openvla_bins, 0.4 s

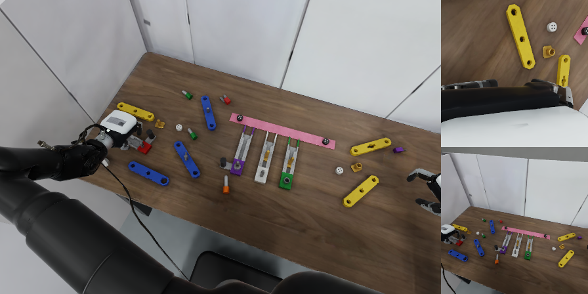R 528 117 699, -26 21 94, -27 -95 14, 47, tips -49 123 171, -44 187 168, -39 122 101, -55 121 97, -76 122 92. L -301 -24 890, 1 43 90, 49 -79 37, 49, tips 31 123 178, 29 189 176, 27 120 107, 46 120 106, 67 124 106. Camera 807, 0 -44 -90

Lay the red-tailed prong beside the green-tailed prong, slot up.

128 128 128 128 128 128 119 128 128 128 128 128 128 128 128 128 128 128 128 128 128 128 128 130 131 128 128 128 132 128 128 128 128 128 128 128 128 128 128 128 128 128 128 128
